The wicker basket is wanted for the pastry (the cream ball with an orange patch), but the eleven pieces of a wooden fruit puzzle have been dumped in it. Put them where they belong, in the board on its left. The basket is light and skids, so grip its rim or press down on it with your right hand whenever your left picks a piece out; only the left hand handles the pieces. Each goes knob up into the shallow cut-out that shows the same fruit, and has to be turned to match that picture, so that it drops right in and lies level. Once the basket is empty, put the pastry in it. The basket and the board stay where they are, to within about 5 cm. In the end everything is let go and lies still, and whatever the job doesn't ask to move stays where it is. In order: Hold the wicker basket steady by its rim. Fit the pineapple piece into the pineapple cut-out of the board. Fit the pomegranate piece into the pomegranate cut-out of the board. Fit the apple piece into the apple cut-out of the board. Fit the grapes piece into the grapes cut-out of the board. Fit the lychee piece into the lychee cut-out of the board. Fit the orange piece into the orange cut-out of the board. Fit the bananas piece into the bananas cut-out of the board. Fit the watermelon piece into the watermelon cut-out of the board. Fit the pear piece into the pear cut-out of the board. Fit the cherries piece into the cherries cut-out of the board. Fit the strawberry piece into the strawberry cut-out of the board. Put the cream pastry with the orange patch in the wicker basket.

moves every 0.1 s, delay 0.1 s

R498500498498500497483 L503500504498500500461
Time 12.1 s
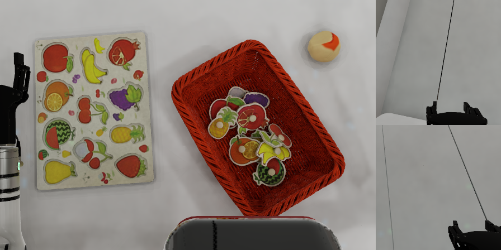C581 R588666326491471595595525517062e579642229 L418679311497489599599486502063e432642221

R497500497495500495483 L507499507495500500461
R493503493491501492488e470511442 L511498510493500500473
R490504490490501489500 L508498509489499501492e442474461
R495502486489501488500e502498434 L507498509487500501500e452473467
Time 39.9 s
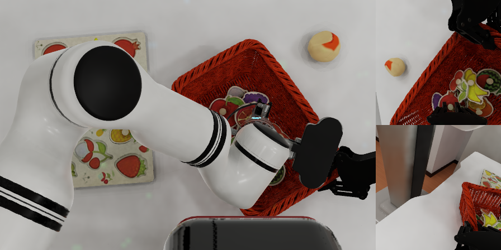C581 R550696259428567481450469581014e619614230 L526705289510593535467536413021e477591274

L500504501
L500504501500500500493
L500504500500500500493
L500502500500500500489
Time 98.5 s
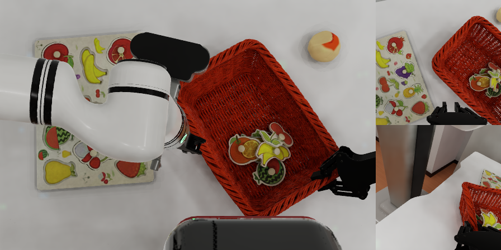C581 R550696259428567481450469581014e619614230 L494687274504600496592495462021e437591278

L524495499501519499500
L525495499501519498500
L524495499500519498500
L524495499500519499500
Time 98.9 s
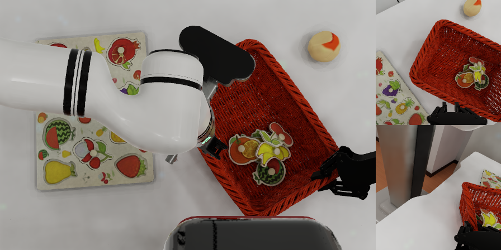C581 R550696259428567481450469581014e619614230 L503685274505600496578494438021e444590280

L525496498501518499500
L525497498501519498500e519506500
L524497498500519498500e518507499
L522499498500518499500
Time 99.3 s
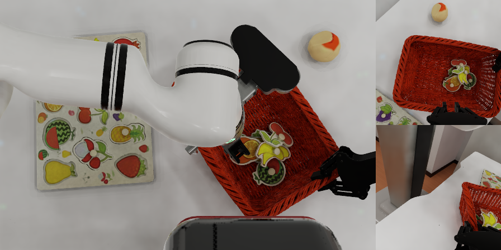C581 R550696259428567481450469581014e619614230 L513684275506600496558493419021e452590280

L523499498501519499500
L524499498501519499500
L525500498500519498500
L524502497500519498500
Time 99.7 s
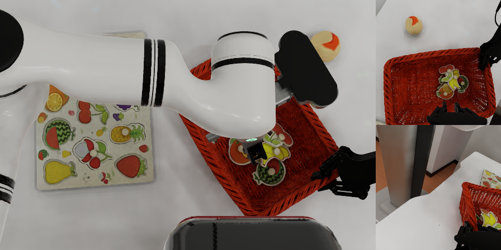C581 R550696259428567481450469581014e619614230 L522684275506600496533494406021e460592279

L524504497501518499500
L524504497501518499500
L523507496500519498500
L520509496500517498500
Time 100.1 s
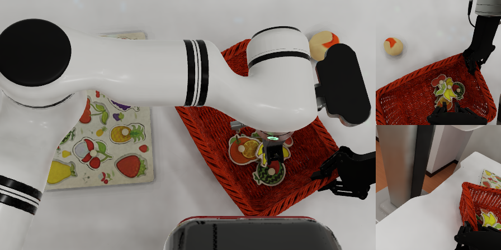C581 R550696259428567481450469581014e619614230 L530686275507600496506495400021e468593277

L513506496500510499500
L509507496500506499500
L506509498500505500500
L505509498500504500500
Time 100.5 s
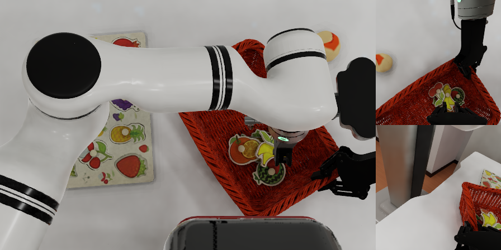C581 R550696259428567481450469581014e619614230 L534690274507600495494496400021e473595275

L505507498500504500500
L504506499500504500500
L504506499500503500500
L504506498500503499500
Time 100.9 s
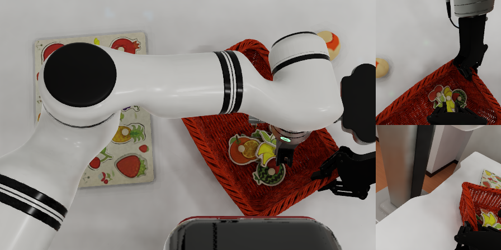C581 R550696259428567481450469581014e619614230 L536693274507600495489496401021e475597274

L504506498500503499500
L502504499
L500502499
hold
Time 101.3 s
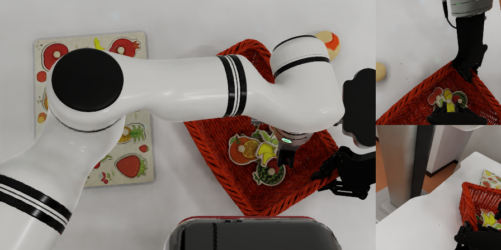C581 R550696259428567481450469581014e619614230 L536694274508600495487496401021e476598273

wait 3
L500503500
L501505499
L501507499501500500500
L501507498
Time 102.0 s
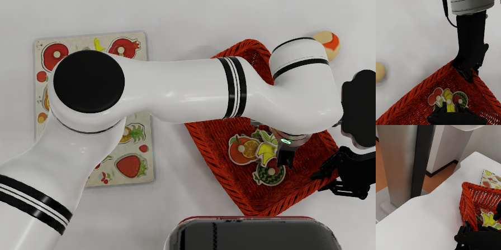C581 R550696259428567481450469581014e619614230 L537696274508600496487497401021e476599273

L500507498
L501506498500501499500
L501506499
L501507499e503496500
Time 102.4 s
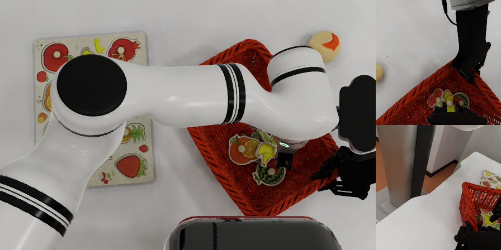C581 R550696259428567481450469581014e619614230 L537698273508600496486497401021e476600272

L500508499501500500500e504496500
L503504500
L502505500
L501506500
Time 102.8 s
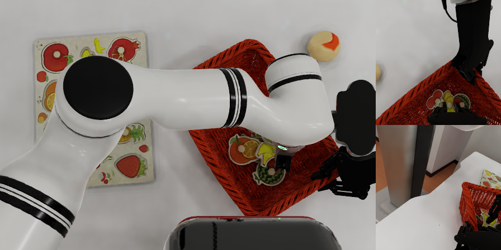C581 R550696259428567481450469581014e619614230 L537701273509600497486498401021e477600272

L501506499
L501506499
L500506499
L500506499
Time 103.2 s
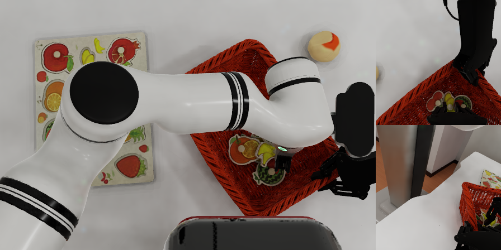C581 R550696259428567481450469581014e619614230 L537704273509600497486498401021e477601271

L500505499e504497500
L501504499e504496500
L503502501501500500493
L501502501501500500493
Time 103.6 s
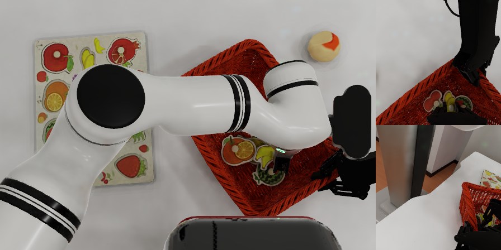C581 R550696259428567481450469581014e619614230 L537705273508600497486499401018e478601271

L501501499500501500489
L501500500500501500491
L501500499500500500493
hold
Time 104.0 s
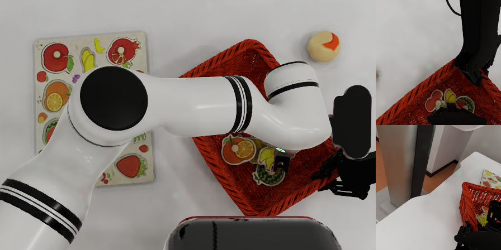C581 R550696259428567481450469581014e619614230 L537706273508600498486499401000e479601271

hold
hold
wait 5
L499493501500500500523
L498486501500500500523
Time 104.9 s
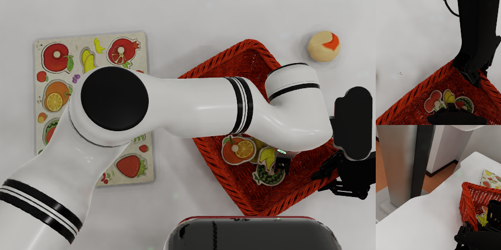C581 R550696259428567481450469581014e619614230 L537705272508600497485499401006e478599271

L497472503500500500516
L496462503
L497475505
L498492505
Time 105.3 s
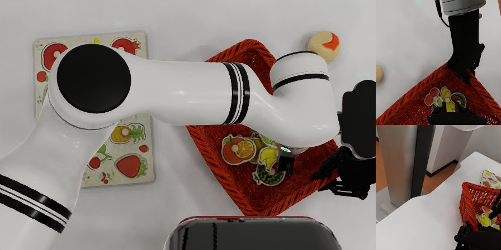C581 R550696259428567481450469581014e619614230 L537694273509600497485498401023e476594274

L498500502
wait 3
L494499501500497500500
L490499502499495500500
L493499503499490500500
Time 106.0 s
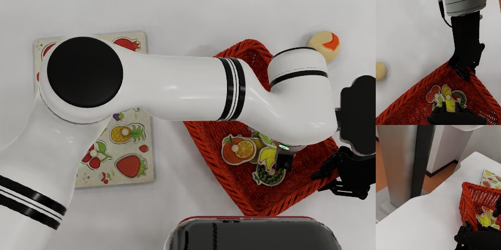C581 R550696259428567481450469581014e619614230 L535694273508600497488498401023e474593275

L496500502499486500500
L498500501498484499500
L497500502498482500500
L496500502498482500500
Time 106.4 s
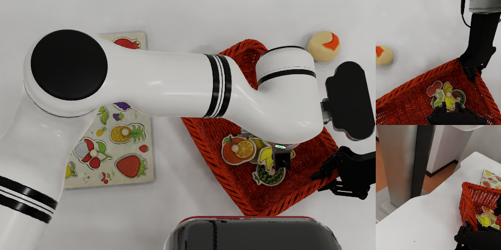C581 R550696259428567481450469581014e619614230 L533693274509600496513495401023e472592276

L497500501498482500500
L497500502498481500500
L497499502498482500500
L497500501498482500500
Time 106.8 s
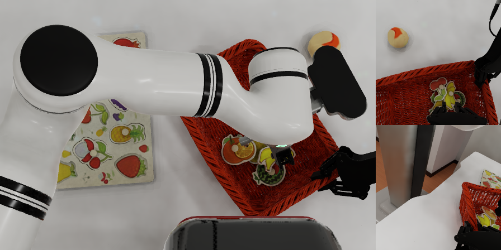C581 R550696259428567481450469581014e619614230 L532693274510599495539492408023e470592277

L497500502498481500500
L497500501498482500500e493506501
L496500501498482500500e493506501
L496501500497482501500
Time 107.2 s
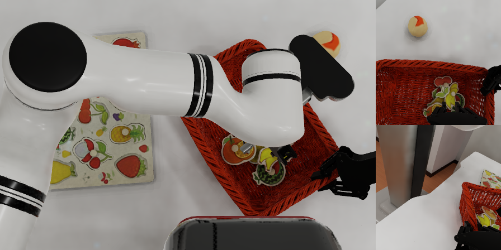C581 R550696259428567481450469581014e619614230 L531693274511599495564489424023e468592277

L496500500497482501500
L496500501498481500500
L497500501498482500500
L497500502498482501500
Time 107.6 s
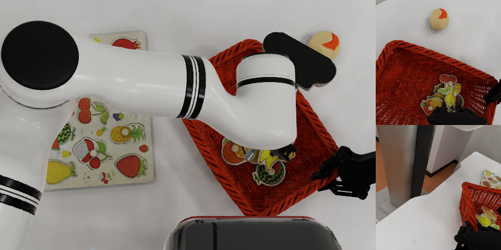C581 R550696259428567481450469581014e619614230 L529693274511599494582487444023e466593278

L497500501497482501500
L496500501497482500500e494507500
L496500501498481500500e493508500
L496501501498482501500
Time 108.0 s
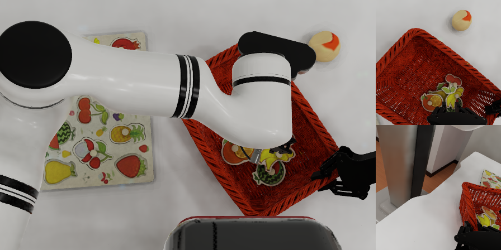C581 R550696259428567481450469581014e619614230 L528693275512599494594487470023e465594278

L497500500497482501500
L498500499497482501500
L497500500497482501500
L498500500497482500500
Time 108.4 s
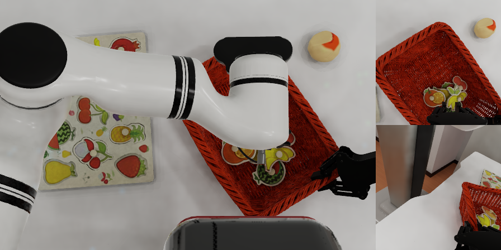C581 R550696259428567481450469581014e619614230 L527693275512599493599488497023e464595278

L497500499497482501500
L496500500497482501500
L497500501497482501500e496508499
L497500501497481501500e496509499
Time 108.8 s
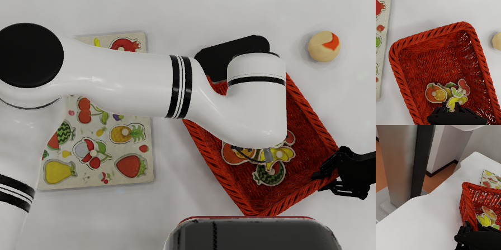C581 R550696259428567481450469581014e619614230 L526693275513599492596489525023e463596278

L496501499497481501500
L497500499497482501500
L498500500497482501500
L497500500497482501500
